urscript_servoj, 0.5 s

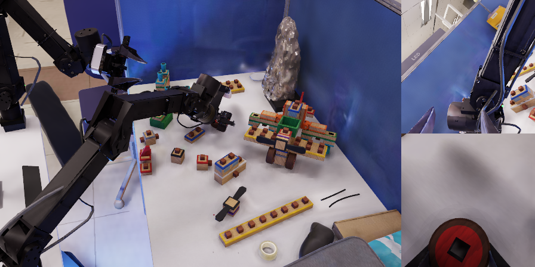R joints 28 154 134 -24 -2 -3, 590 28 25, 59 37 -72, 54 -84 1, 51. L joints -24 91 40 63 29 50, 365 35 255, 55 -82 15, -45 -45 -77, 45. Camera 161 -819 740, 31 71 -63, 92 -40 0
servoj([0.4833, 2.6865, 2.3401, -0.4228, -0.0301, -0.0604]) # right
rq_move(106) # right
servoj([-0.4179, 1.5925, 0.6904, 1.0910, 0.5076, 0.8756]) # left
rq_move(126) # left

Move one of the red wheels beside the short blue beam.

servoj([0.4843, 2.6993, 2.3186, -0.3680, -0.0347, -0.0669]) # right
rq_move(226) # right
rq_move(123) # left
